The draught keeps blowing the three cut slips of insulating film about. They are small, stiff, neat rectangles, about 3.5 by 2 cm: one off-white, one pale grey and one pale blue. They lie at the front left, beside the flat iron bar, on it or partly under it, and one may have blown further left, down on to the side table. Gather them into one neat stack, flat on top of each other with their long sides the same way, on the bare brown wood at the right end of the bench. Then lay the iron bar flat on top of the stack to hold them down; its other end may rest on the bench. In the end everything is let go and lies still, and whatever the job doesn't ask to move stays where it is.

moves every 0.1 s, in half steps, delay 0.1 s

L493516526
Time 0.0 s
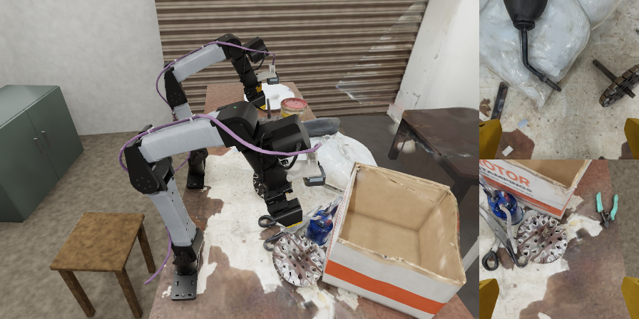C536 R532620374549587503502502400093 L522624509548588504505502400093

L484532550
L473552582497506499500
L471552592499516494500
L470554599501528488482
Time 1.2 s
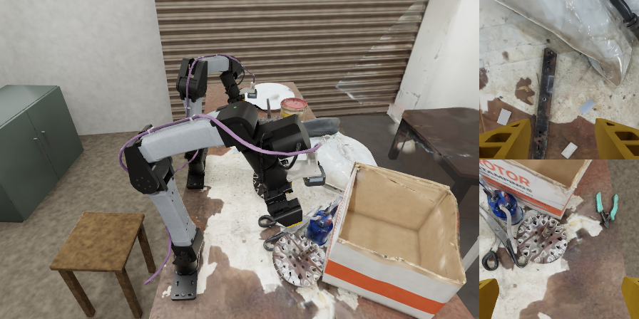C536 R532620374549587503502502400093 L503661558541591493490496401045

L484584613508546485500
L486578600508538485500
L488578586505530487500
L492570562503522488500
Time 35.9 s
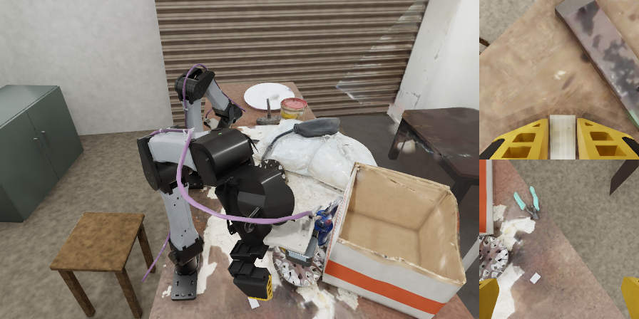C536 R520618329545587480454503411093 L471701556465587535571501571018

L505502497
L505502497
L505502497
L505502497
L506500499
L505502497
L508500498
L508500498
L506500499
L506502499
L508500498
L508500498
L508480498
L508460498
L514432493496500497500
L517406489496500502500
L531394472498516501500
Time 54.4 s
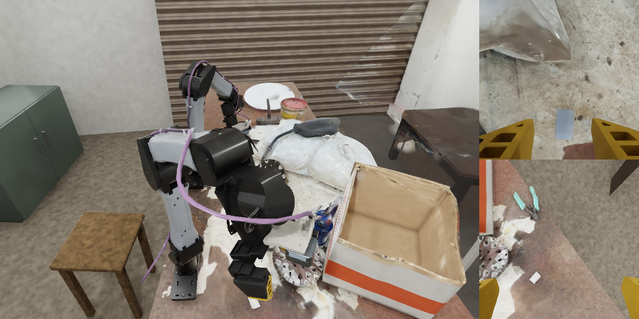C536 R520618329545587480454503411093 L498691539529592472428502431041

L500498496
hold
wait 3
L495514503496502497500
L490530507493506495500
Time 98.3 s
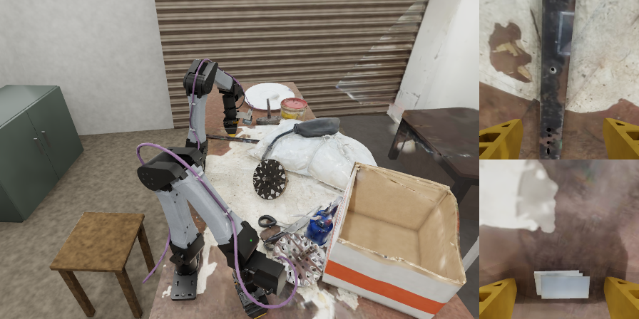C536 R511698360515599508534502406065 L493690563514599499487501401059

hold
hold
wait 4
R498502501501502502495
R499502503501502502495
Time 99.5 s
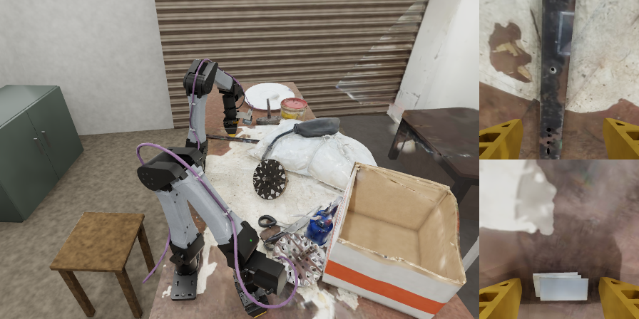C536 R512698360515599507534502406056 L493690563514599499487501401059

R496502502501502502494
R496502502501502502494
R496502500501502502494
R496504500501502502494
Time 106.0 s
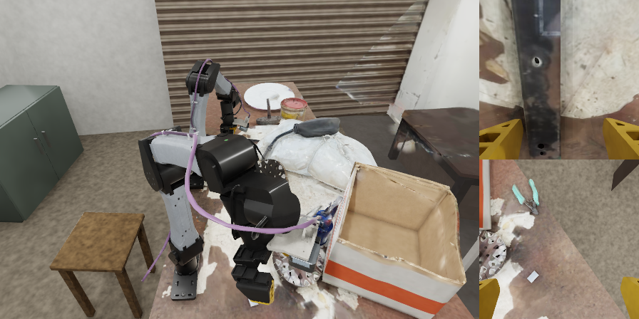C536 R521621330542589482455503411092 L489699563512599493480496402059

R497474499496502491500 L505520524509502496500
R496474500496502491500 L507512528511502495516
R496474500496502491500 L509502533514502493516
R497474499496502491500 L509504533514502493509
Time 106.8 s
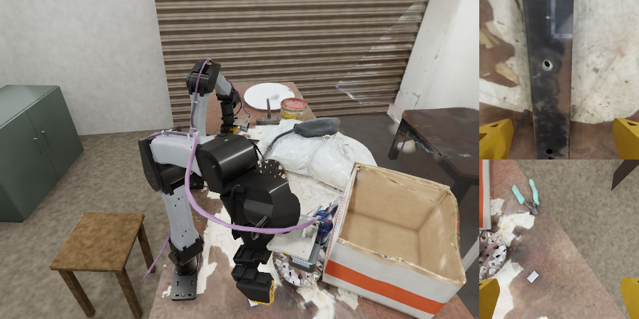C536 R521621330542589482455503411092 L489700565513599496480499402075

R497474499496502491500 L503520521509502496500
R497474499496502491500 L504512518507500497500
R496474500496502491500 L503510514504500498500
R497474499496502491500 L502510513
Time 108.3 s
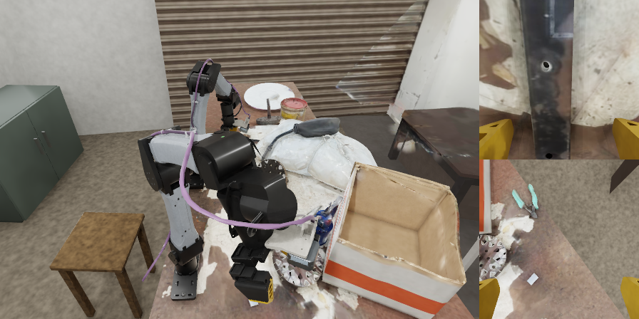C536 R520619329544588480454503411092 L489701565513599496480499402075

R498494505 L503510516
R498494505 L503510516
R497494504 L503510516
R497494504 L503510516
R497494504 L503510516
R497494504 L503510516
R498494505 L503510516
R497494504 L503510516
R497494504 L503510516
R498494505 L503510516
R497494504 L503506514505500497460
R497494504 L501504511505500497460
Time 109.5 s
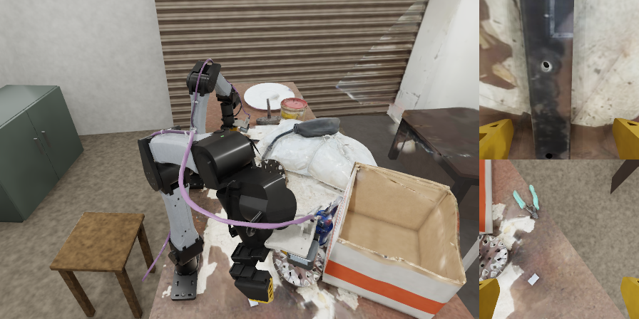C536 R520619329544587481454503411092 L489701565513599496480499402066

R497494504 L500504509504500498460
R497494504 L499504507502500499464
R497494504 L498504505502500499472
R499494503 L498504505502500499472
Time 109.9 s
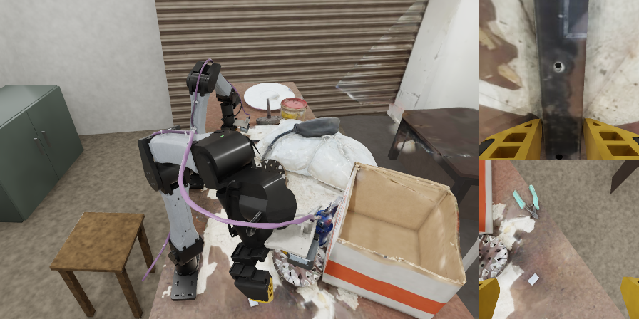C536 R520619329544587481454503411092 L490701566513599497479500402029

R499496503 L498504505502500499472
L498504505
L498504505
L498504505
L498504505
L498502505
L498504505
L498504505
L498504505
L497478504
L497452504
L496414502
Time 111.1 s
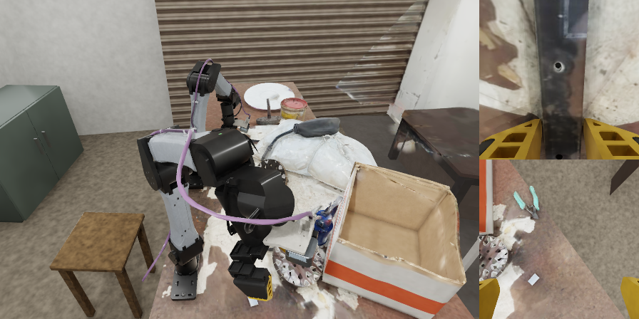C536 R520618329545587480454503411092 L489701565513599497480500402029

L497376499
L504336500508502494490
L509308496514504491490
L511302472511510490490
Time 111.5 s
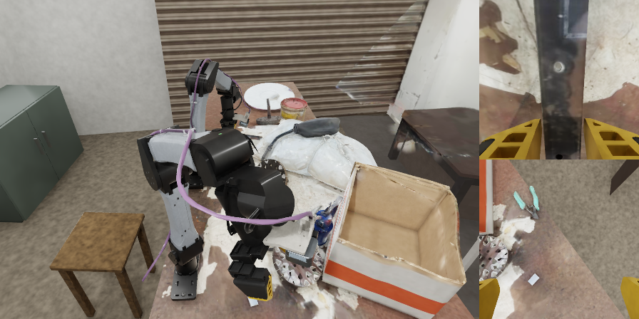C536 R520618329545587480454503411092 L489690564511599494480496402029

L513310445505516491490
L521330410500526491490
L529346386497534490490
L537372362498542487490
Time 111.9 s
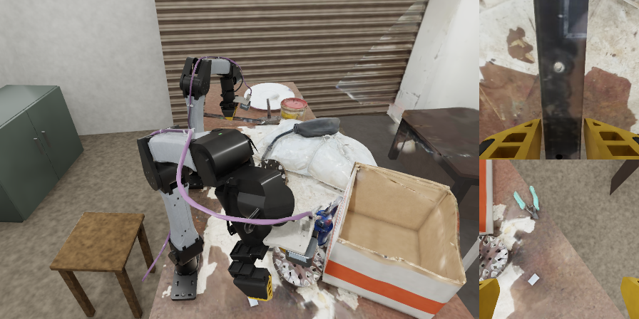C536 R520618329545587480454503411092 L491666560512599496473499404029

L543390350497546486490
L545412340498546483490
L543428337498542483490
L536444336496536482490
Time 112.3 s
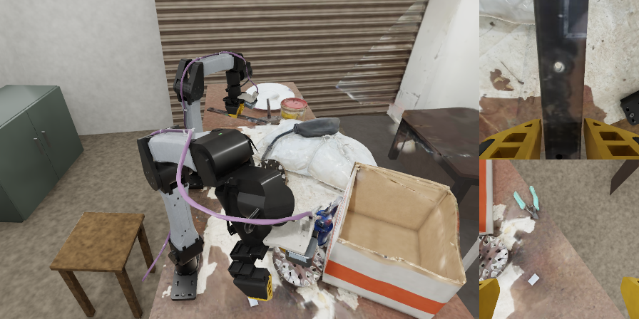C536 R520618329545587480454503411092 L498654539511599492450499414029

L526456334493528486490
L518464336491524486490
L514466337490522485490
L510470337490520485490
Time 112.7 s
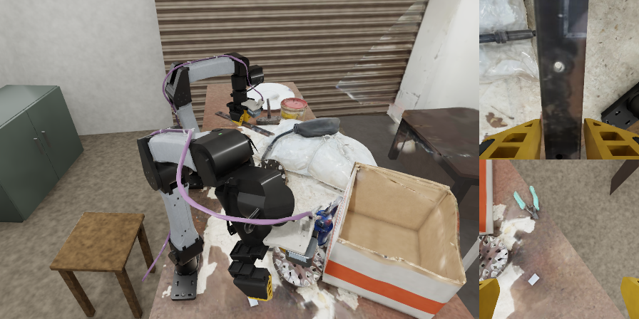C536 R520618329545587480454503411092 L503650514511599488430499428029

L505472340489518483490
L503476341488516484490
L503480345488514484490
L511480348486512480490
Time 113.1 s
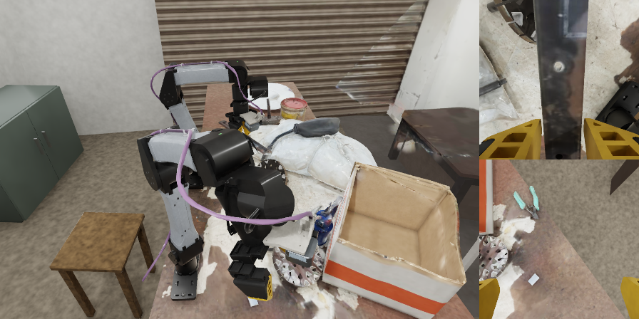C536 R520618329545587480454503411092 L502650489507599485417497444029

L515482348485512478490
L521484347482512477490
L527488345483514479490
L531490340481512480490
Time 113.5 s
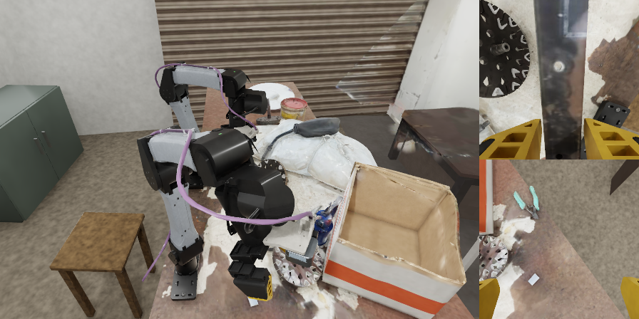C536 R520618329545587480454503411092 L498652466503598482409496459029

L535484334481510478490
L538474326477502476490
L537470320474494475490
L533472317474490475490
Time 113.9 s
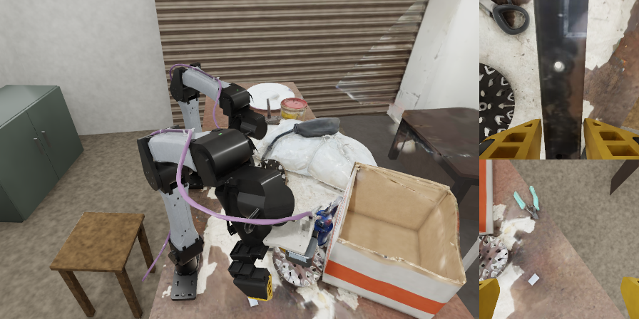C536 R520618329545587480454503411092 L497657444500599484405495470029

L530474319474488479490
L527478318474486479490
L527482318473488482490
L526492321473488482490
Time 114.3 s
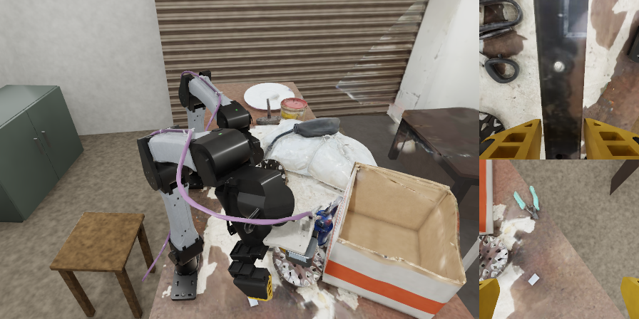C536 R520618329545587480454503411092 L497661420502599485405498470029

L524502321472490483490
L527516331472490484490
L528526338472492484490
L529532355472492484490
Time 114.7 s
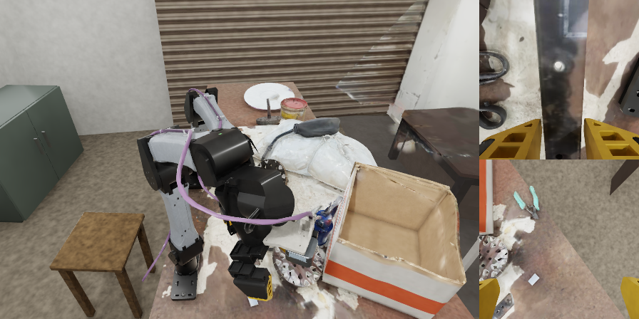C536 R520618329545587480454503411092 L498671399504599485405499468029

L532532369472494484490
L531520389471494485490
L532510398471496485490
L531492412469496486490
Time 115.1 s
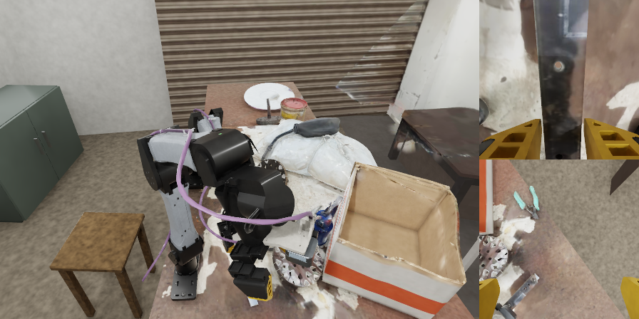C536 R520618329545587480454503411092 L499686388504599487406500467029

L529480417468498484490
L524464426469498486490
L521456434471498485490
L519454439473498486490
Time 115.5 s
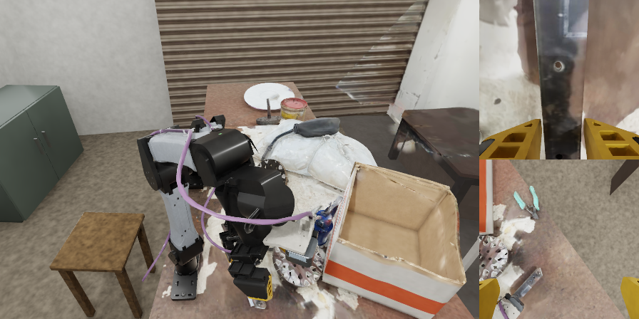C536 R520618329545587480454503411092 L501691384505599485406500466029

L518452440473498486490
L517452443474498488490
L516452441474498488490
L516452441474498488490
L516452441474498488490
L515452444474498488490
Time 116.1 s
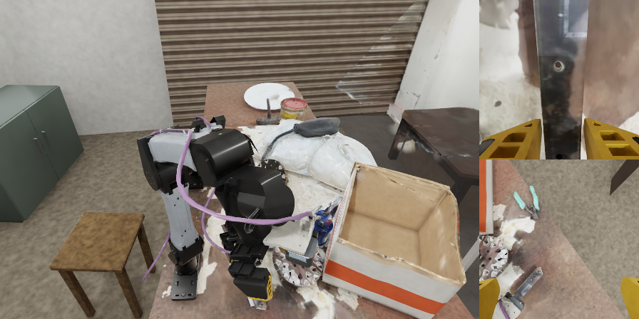C536 R520618329545587480454503411092 L501691384505599485406500466029

L515450444474500488490
L515454448476500487490
L513460458480500490490
L514462460480500490490
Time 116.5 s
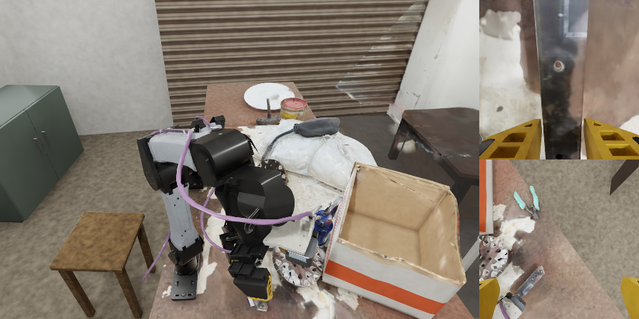C536 R520618329545587480454503411092 L501690381507598482406500465029

L514462460480500490490
L514462460480500490490
L513462463480500492490
L513462463482500491490
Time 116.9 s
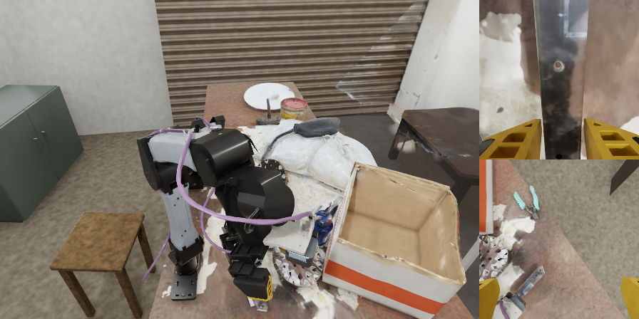C536 R520618329545587480454503411092 L501690381507598482406500465029

L510464466482500491490
L509464469483500493490
L508468471486500494490
L508468471486500494490
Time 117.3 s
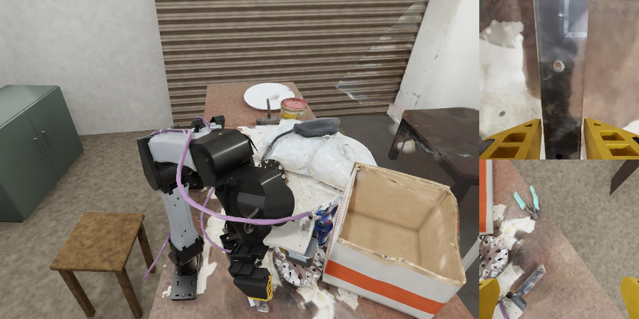C536 R520618329545587480454503411092 L502689380508598480406501465029

L509468473486500494490
L509468473486500494490
L508468471486500494490
L509468473486500494490
L509468473486500494490
L509468473486500494490
L508468471486500494490
L509468473486500494490
L507470474486500494490
L507472477488500495490
L506474479488500495490
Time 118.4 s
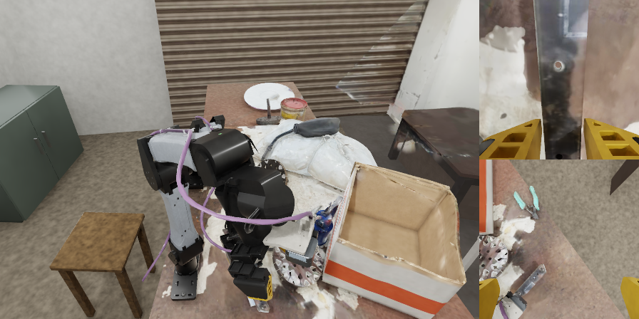C536 R520618329545587480454503411092 L502689379509597479406501465029

L506474479488500495490
L504474480488500495490
L505474482488500495490
L505474482491500495490
L505474482491500495490
L506474484491498495490
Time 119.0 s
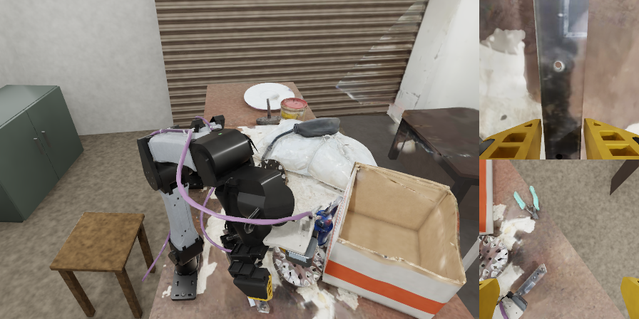C536 R520618329545587480454503411092 L502689378509597478406501466029

L504476485491498495490
L505478487491500495490
L504478485491500495490
L504478485491500495490
L504478485491500495490
L502478486491500495490
L501496493497500499490
L501514502503500501490
L500528504506500504490
L499544507509500505490
L497554508512500505490
L498554510512500505490
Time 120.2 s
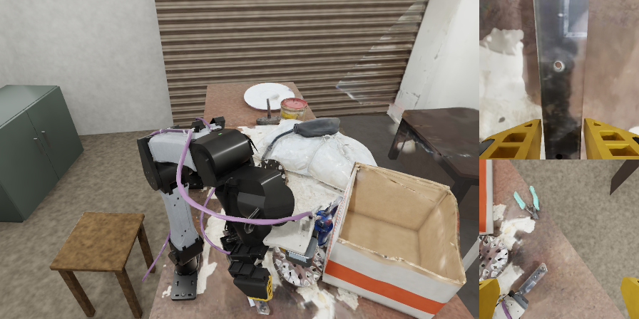C536 R520618329545587480454503411092 L502691379508598480406501465029

L499546507511500504490
L499538507508500503490
L499532507506500504490
L501528506505500502490
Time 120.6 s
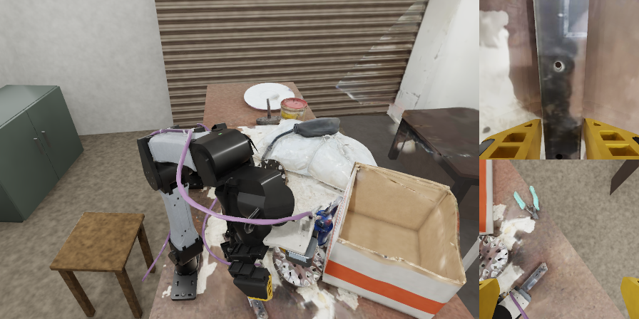C536 R520618329545587480454503411092 L502697380506599484406501465029

L500524504
L500524504505500502490
L500522504
L500520504
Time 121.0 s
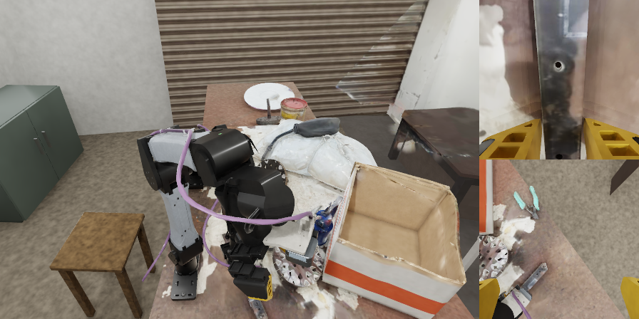C536 R520618329545587480454503411092 L502699380506599486406501465029

L502514504
L500514504
L500514504
L500514504
L500514504
L500514504
L500514504
L500514504
L500512504
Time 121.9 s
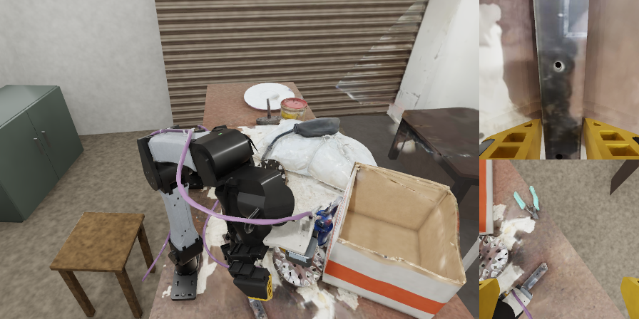C536 R520618329545587480454503411092 L502700380506599486406501465029

L500512504
L498512505
L501506502503500501524
L502500499500500500524
L500500500500500500521
L500504504
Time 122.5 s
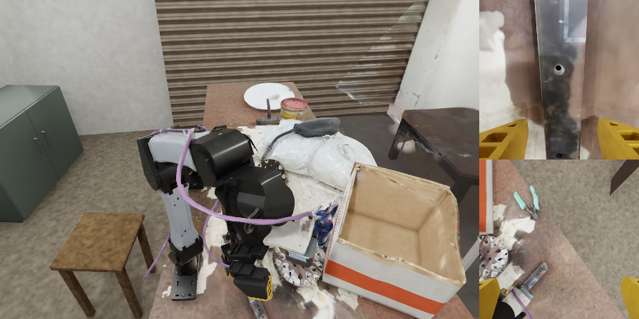C536 R520618329545587480454503411092 L502699379506599484406501465051

L498506505
L497506508
L499506507
L499506507
L497506508
L497506508
L497506508
L497506508
L497506508
L497506508
L497506508
L497506508
L497506508
L499486507500500500500
L499466507497500499500
L498438505495500498500
L498410505492500497500
L499384516488498495500
L499364525486496494500
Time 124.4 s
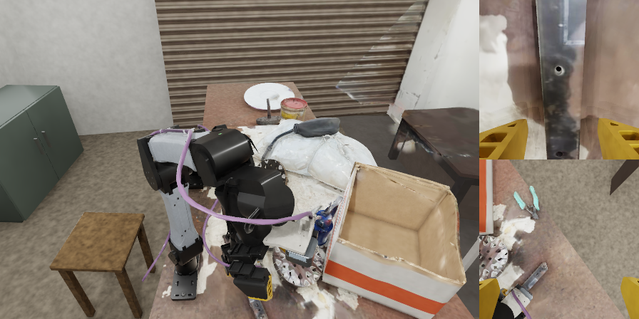C536 R520618329545587480454503411092 L502697379507598484406501465051

L496360560480490492500
L492378597482486491500
L490404631480482492500
L504416632472478487500
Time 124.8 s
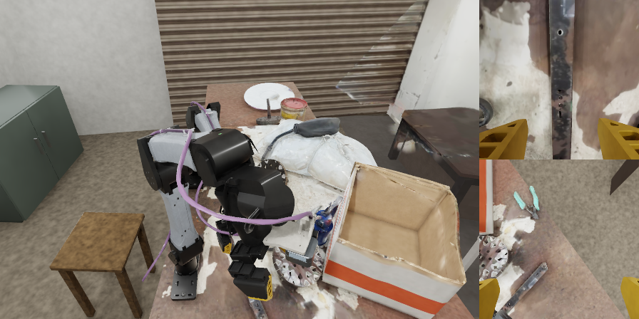C536 R520618329545587480454503411092 L498681390510597479407501463051

L513428623468476484500
L514434611467478483500
L513444587467482483500
L511456577472484484500
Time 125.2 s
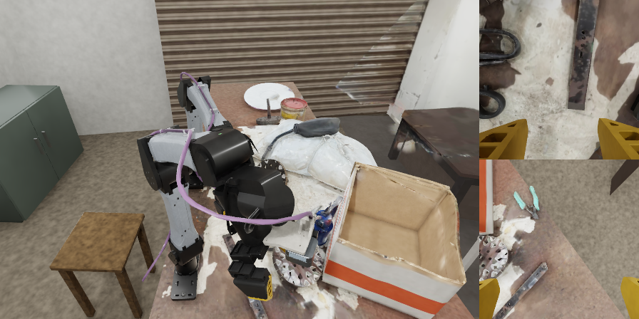C536 R520618329545587480454503411092 L497672412517594471411501454051

L511464559478488486500
L509470547482492491500
L510476526488494493500
L510482511490496494500
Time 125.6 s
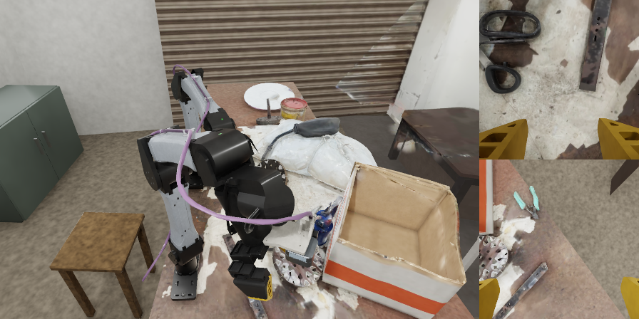C536 R520618329545587480454503411092 L497669423523591465414502449051

L507486501491500495500
L507486501491500495500
L506486499491500495500
L506486499491500495500
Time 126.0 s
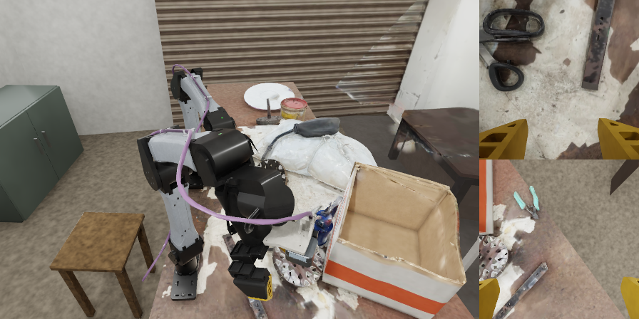C536 R520618329545587480454503411092 L498669424523591465415502448051

L506484499491500495500
L504486500491500495500
L504486500491500495500
L504484500491500495500
L506484499491500495500
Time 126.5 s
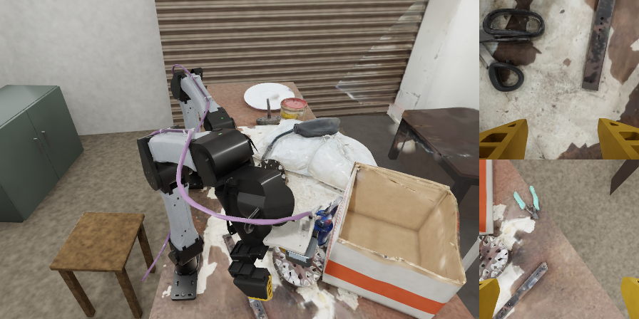C536 R520618329545587480454503411092 L498669424523591465415502448051

L506482499491500495500
L506482499491500495500
L506482499491500495500
L506482499491500495500
L506482499491500495500
L504484500494500496500
L502490499
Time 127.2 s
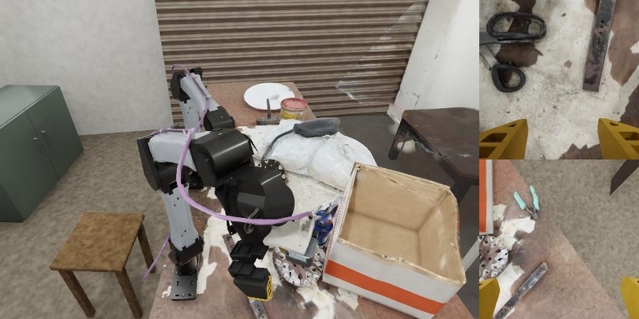C536 R520618329545587480454503411092 L498668424525590463415502447051

hold
hold
hold
hold
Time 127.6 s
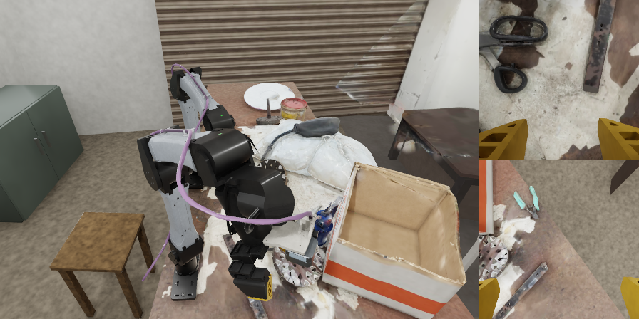C536 R520618329545587480454503411092 L498667424525589462415502447051

hold
hold
hold
hold
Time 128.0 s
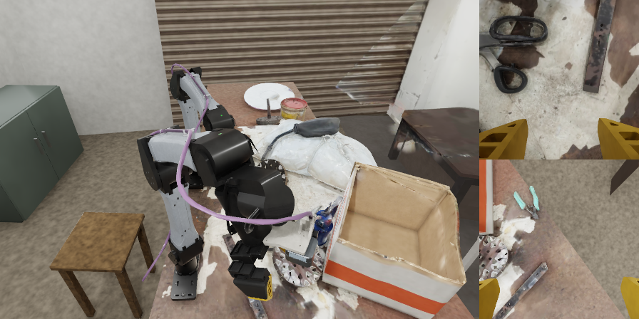C536 R520618329545587480454503411092 L498667424525589462415502447051

done
